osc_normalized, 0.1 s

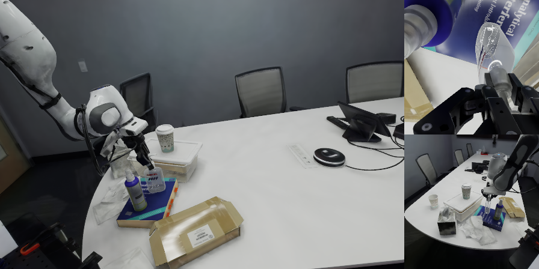R 554 43 181, 17 -18 -97, 70 71 -1, 24. Camera 123 -544 644, 72 52 -46, 54 -84 -11

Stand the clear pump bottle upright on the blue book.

[0.000, 0.000, 0.000, 0.003, -0.004, -0.001, -0.36]
